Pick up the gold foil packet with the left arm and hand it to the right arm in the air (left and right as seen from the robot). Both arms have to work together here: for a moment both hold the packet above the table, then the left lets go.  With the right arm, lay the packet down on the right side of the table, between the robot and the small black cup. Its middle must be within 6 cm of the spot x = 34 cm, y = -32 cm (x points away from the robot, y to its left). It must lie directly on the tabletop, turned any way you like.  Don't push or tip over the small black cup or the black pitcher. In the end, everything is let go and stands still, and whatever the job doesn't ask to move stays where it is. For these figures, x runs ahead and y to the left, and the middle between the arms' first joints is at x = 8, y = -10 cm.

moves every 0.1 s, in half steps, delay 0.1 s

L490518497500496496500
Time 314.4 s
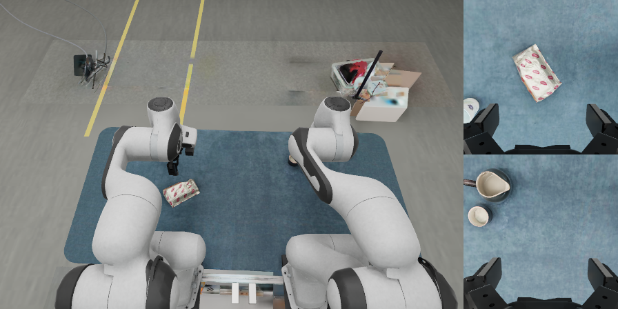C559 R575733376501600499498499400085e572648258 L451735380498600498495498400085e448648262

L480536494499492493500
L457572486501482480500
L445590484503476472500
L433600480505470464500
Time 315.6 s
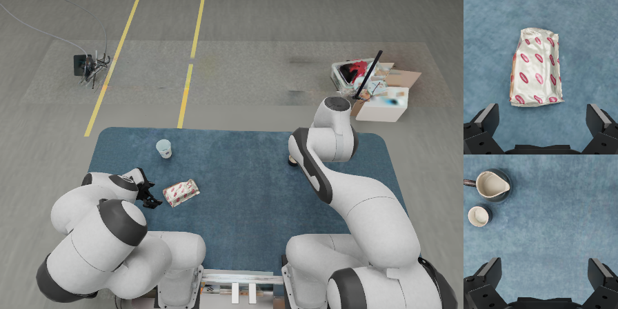C559 R575733376501600499498499400085e572648258 L423784370548583527550499414085e433643285

L500536509505494496500
L504512509
L500504504
Le506498506
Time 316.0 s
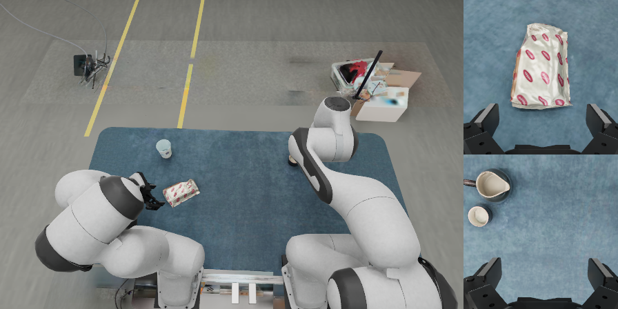C559 R575733376501600499498499400085e572648258 L424788372549582530553500415085e430642296

hold
hold
hold
hold
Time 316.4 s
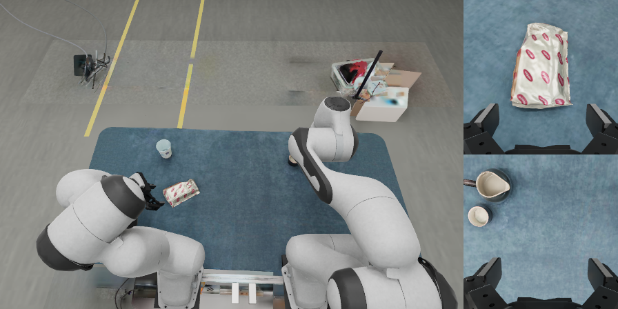C559 R575733376501600499498499400085e572648258 L423788371549582530553500415085e431642299

hold
L508514506
L516526513
L530552520
L537564529
L530558525
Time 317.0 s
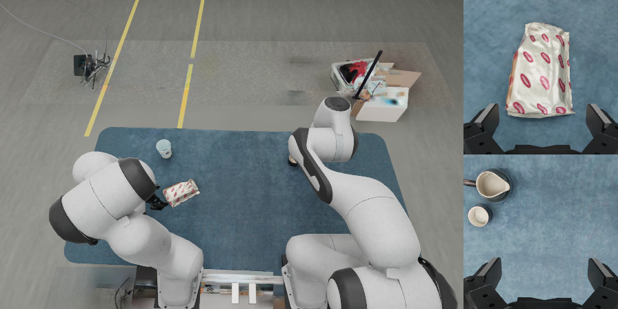C559 R575733376501600499498499400085e572648258 L429797375549582530553500415085e437643314

L522542518
L510520512
L508516506
L511520506
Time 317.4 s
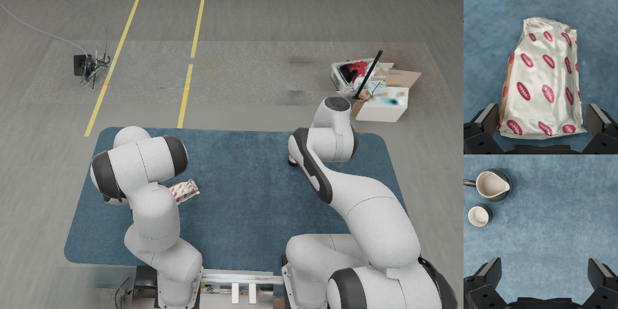C559 R575733376501600499498499400085e572648258 L432803377549582530553500415085e449648333

L512518507
L504510502
L499502502
hold
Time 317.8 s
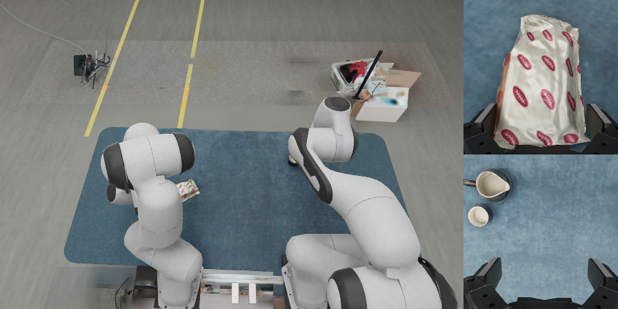C559 R575733376501600499498499400085e572648258 L434806378549582530553500415085e452650337

hold
hold
hold
L501498498500500500460
L501498498500500500460
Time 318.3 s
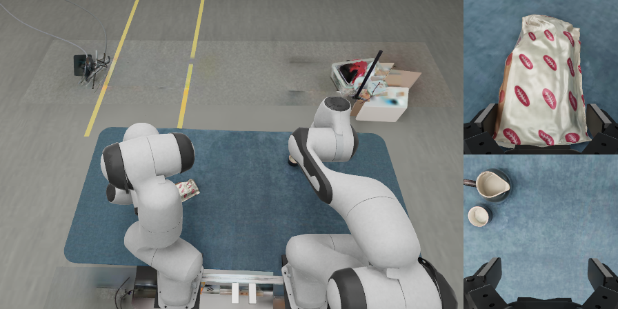C559 R575733376501600499498499400085e572648258 L434806378549582530553500415082e452650337

L501498498500500500460
L498498499500500500460
L498500499500500500460
L498500499500500500460
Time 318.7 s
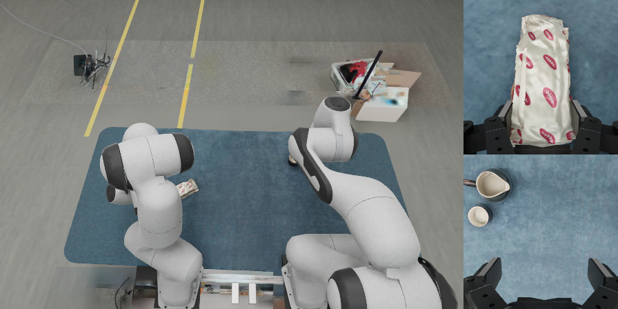C559 R575733376501600499498499400085e572648258 L434805379549582531553500415045e451650336

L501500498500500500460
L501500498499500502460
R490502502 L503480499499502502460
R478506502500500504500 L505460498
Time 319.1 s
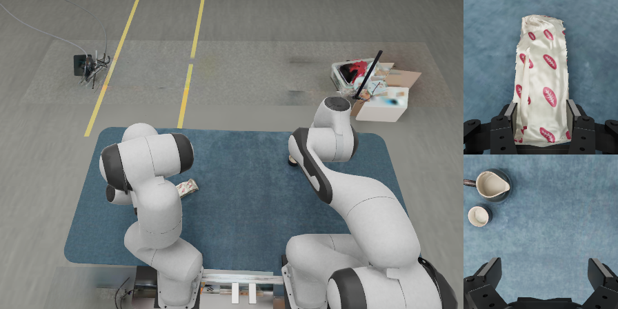C559 R575733376501600499498499400085e573648258 L434805378549582530552500414044e447648330

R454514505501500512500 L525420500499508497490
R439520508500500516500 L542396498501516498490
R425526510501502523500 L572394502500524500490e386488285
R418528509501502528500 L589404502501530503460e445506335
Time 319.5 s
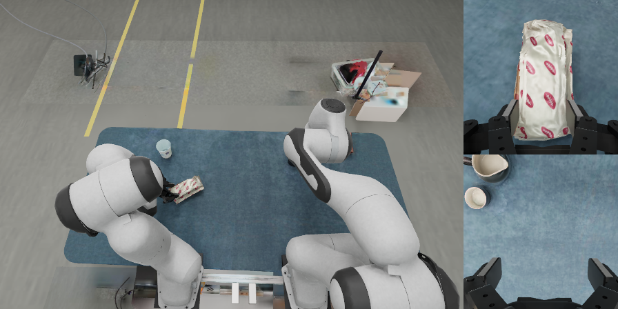C559 R563736377490600500498500400085e575647260 L442787379553581526543501410037e435642306

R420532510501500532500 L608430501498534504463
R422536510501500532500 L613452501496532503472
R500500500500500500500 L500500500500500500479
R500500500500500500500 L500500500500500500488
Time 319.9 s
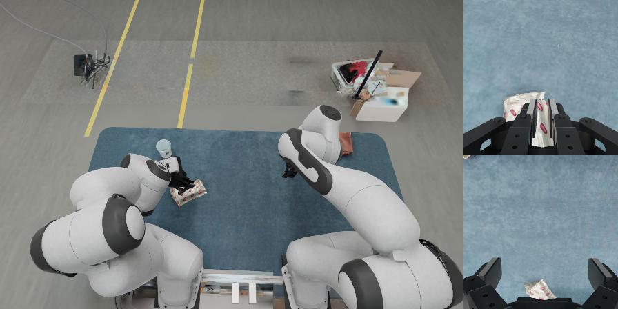C559 R550742378474597500498500400085e578646264 L460776380555582515527500404003e430643288

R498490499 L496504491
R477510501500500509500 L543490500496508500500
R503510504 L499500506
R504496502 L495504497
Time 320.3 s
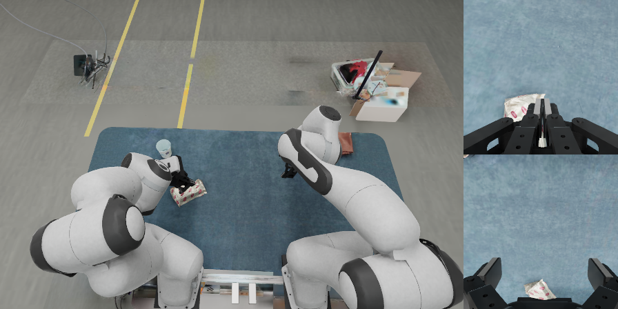C559 R550741378473596500497500400085e578646264 L459777379555582515525500403002e430643288

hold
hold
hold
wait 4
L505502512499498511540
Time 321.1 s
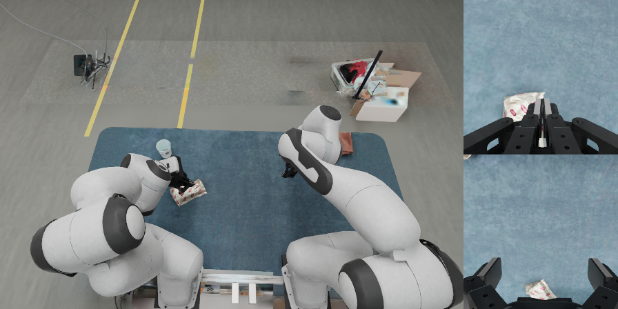C559 R550741378473596500497500400085e578646264 L459777379555582515525500403002e431643289

L511506522496494520540
L520506535485486544540
L521504541480482559540
L521504545475480568540
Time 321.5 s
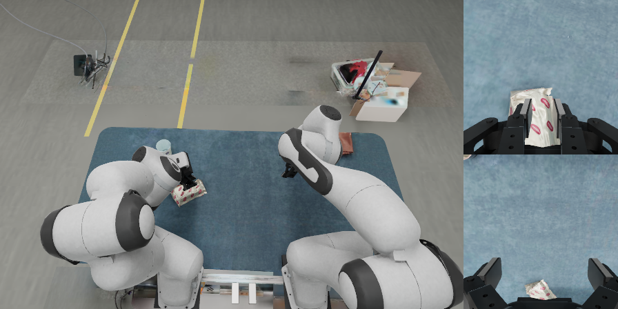C559 R550741378473596500497500400085e578646264 L462778385534593512532500405031e438641295

L519508544473476572540e591496567
L509524534473478567540e572502586
L505534530474480566536e554508599
L499536520480484550527e533510590
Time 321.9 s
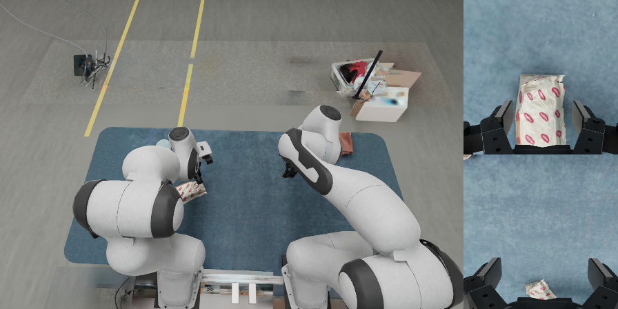C559 R550741378473596500497500400085e578646264 L465781390498600498542499409067e450641305

L495530513487488534518e518510568
L493512505496496512509
L492498498
L495494497
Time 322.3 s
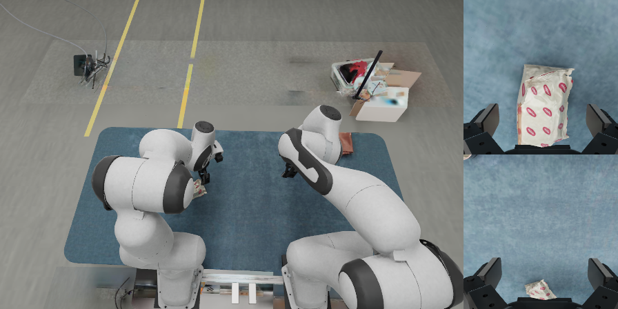C559 R550741378473596500497500400085e578646264 L464785392484598492546500411085e453642316

hold
hold
hold
L496516503502498501500
L494532503
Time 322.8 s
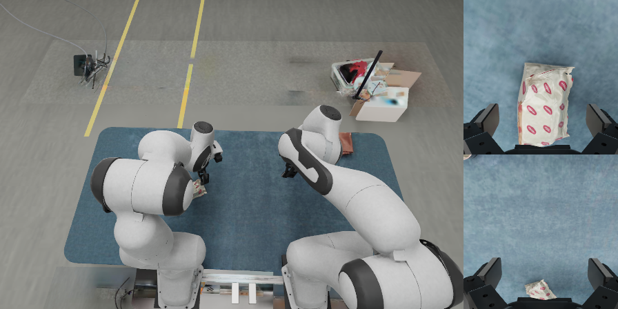C559 R550741378473596500497500400085e578646264 L464785392484598492547500412085e453643317

L488564501499498502500
L485578499499496502500
L487568500
L490548502
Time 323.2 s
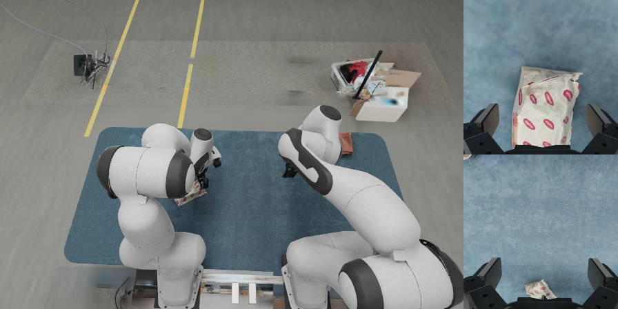C559 R550741378473596500497500400085e578646264 L462799391484598491549500413085e452645327

L495528502
L495524502
L497522501
L497520501
